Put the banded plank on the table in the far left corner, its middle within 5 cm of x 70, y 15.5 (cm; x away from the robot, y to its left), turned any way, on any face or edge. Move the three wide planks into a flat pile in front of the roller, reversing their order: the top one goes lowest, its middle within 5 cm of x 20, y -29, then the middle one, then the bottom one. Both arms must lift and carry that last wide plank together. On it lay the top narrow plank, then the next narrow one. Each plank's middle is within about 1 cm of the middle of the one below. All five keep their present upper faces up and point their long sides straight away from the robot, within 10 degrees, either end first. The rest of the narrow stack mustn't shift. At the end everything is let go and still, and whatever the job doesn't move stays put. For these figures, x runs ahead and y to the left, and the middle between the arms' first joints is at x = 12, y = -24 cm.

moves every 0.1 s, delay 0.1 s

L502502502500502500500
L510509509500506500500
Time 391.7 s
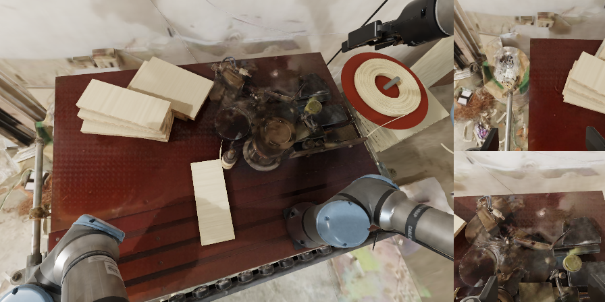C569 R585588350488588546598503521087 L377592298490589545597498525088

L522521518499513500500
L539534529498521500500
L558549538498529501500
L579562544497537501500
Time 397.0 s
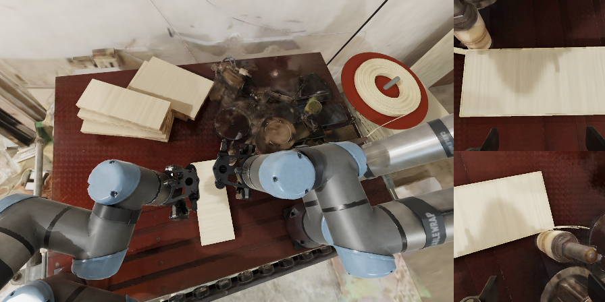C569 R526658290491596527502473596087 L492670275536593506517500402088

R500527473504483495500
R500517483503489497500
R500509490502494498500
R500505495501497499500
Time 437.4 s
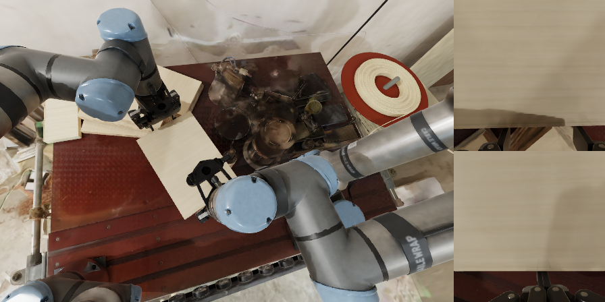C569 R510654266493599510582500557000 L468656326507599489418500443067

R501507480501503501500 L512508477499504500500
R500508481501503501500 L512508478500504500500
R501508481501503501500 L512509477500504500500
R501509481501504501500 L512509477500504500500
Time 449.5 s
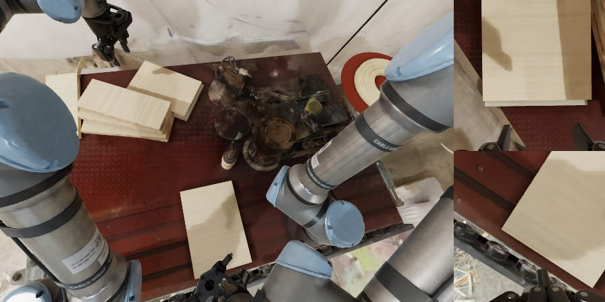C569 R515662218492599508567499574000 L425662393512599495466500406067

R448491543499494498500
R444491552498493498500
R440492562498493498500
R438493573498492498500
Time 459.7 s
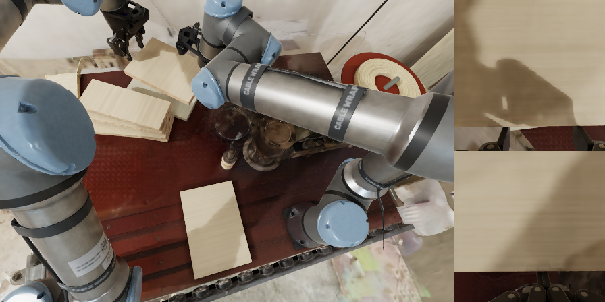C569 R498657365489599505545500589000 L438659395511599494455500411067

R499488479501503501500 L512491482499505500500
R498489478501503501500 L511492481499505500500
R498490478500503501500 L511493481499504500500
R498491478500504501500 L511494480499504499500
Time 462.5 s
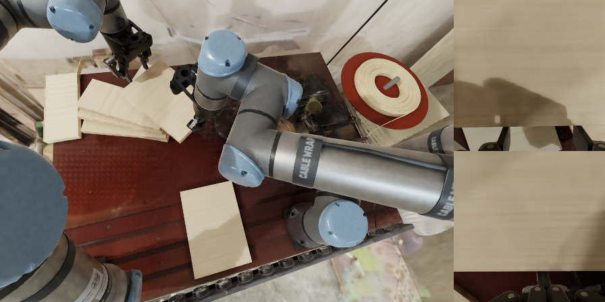C569 R498650325490599508563500578000 L446652367510599492437500422067

R499499477501504501500 L511502478499504499500
R500499477501504501500 L511502478499504500500
R500499477500504501500 L511502478499504500500
R500499477500504501500 L510502478499504500500
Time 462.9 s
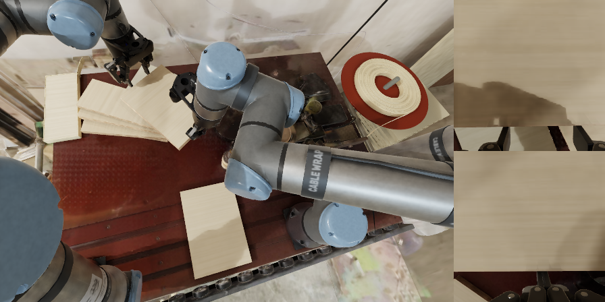C569 R498650319491599508565500576000 L447652363509599492435500424067

R499499478500503501500 L510502478499504499500
R499499478501503500500 L510502478500504499500
R500500478501503500500 L511502478500504499500
R500500477501504500500 L511502478500504499500
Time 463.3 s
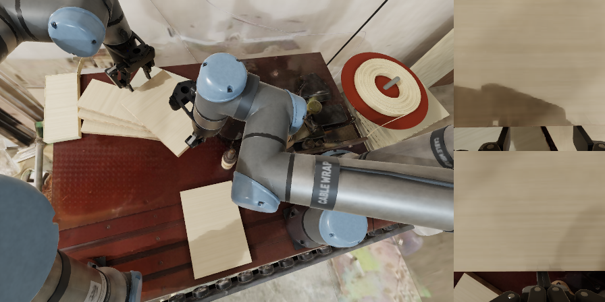C569 R498650313491599508567501574000 L448653358509599491433499426067

R501500477501504501500 L511503478499504499500
R501500477501504501500 L511503477499504499500
R501501477501504501500 L511503477499504499500
R501501477501504501500 L511503477499504499500
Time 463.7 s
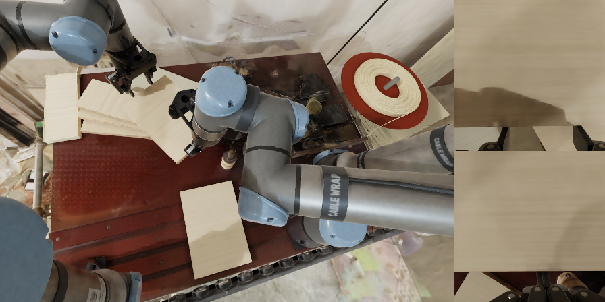C569 R499651307491599508569501572000 L450653354509599491431500428067

R501501478501503500500 L511503478499504499500
R501501478501503500500 L511503478499504499500
R501501478501503500500 L512504478499504500500
R501502478501504500500 L512504478499504500500
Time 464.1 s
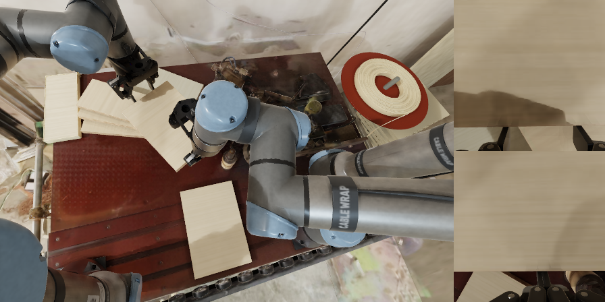C569 R499651301491599508571500570000 L452653349509599491429500430067

R502502478501504501500 L512504478499504500500
R501502478501504501500 L512504478499504499500
R502502478501504501500 L512504477499504499500
R502502478501504501500 L512504477499504499500
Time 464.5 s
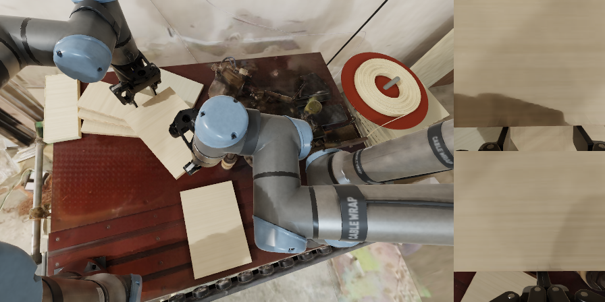C569 R499652295492599509574500568000 L454654345508599490427499432067

R502502479501504500500 L512504478500504499500
R502502479501503500500 L512505478500504499500
R502503479501503500500 L512505478500504499500
R503503479501503500500 L513506478499504499500
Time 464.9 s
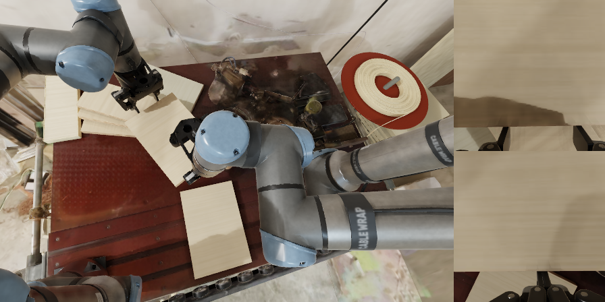C569 R500653289492599509576500566000 L456655340508599491425500434067

R503504478501504500500 L513506477499504499500
R503504478501504501500 L513506477499504500500
R503504478501504501500 L513506477499504500500
R503504479501504501500 L513505477499504500500
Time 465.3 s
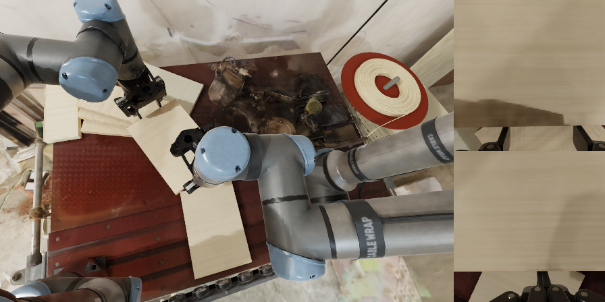C569 R501654284492599509577500563000 L458656336508599490423500436067

R503503479501504501500 L512505478499504500500
R503504480501504500500 L513506478499504499500
R504504480501504500500 L513506478499504499500
R504505479501504500500 L514507478499504499500
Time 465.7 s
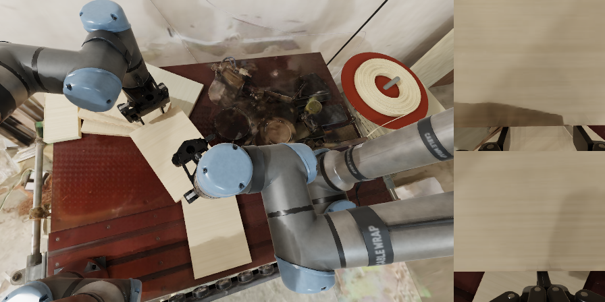C569 R502655278492599509579500561000 L460657331507599490421500439067

R504505479501504500500 L514507477499505499500
R505505479501504500500 L514507477499505499500
R505505479501504500500 L514507477499505500500
R505505479501504500500 L514507477499504500500
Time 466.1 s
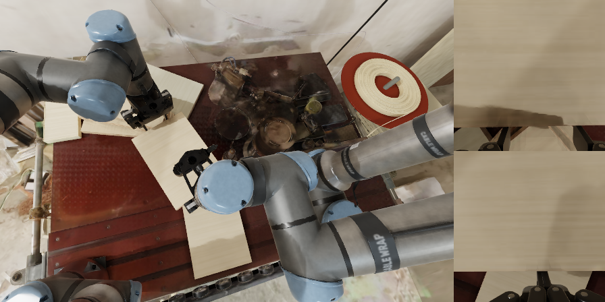C569 R503656272493599510581500558000 L463658327507599490419500441067

R505505480501504500500 L514507478499504500500
R505506480501504501500 L514507478499504500500
R505506481501504501500 L514507478499504500500
R505507481501504501500 L515508478499504500500
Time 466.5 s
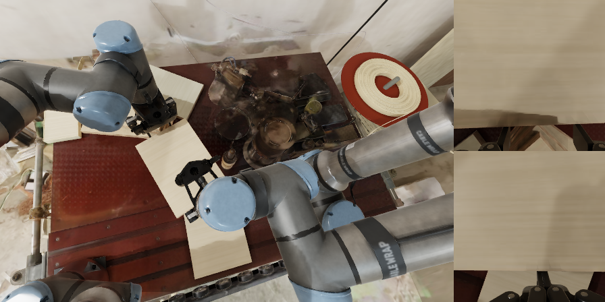C569 R504657266493599510583500556000 L466660322507599489417500444067

R505507480501504500500 L515508478499504500500
R506507480501504500500 L515508477499504499500
R506507480501504500500 L515508477499504499500
R506507480501504500500 L515508477499504499500
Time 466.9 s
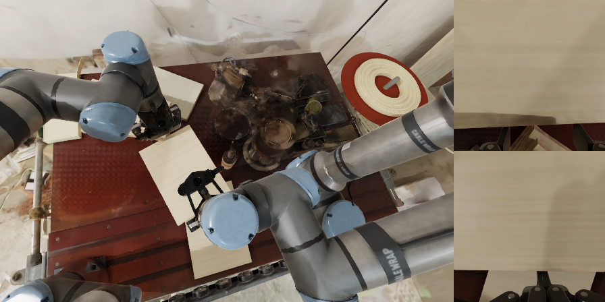C569 R505659261494599510585500553000 L469661318506599489415499447067

R506507481501503500500 L515508478499504499500
R506508481501504500500 L516509478499504500500
R507508482501504501500 L516509479499504500500
R507509482501504501500 L517510478499504500500
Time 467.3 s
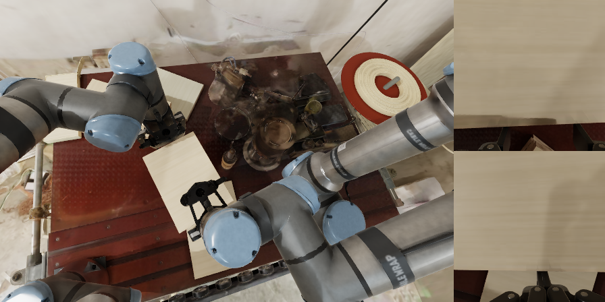C569 R507661255494599510586500550000 L472663314506599489414500449067

R507509481501504501500 L517510478499505500500
R507509481501504501500 L517510478499505500500
R507509481501504500500 L517510478499505500500
R507509481501504500500 L516510478499505500500
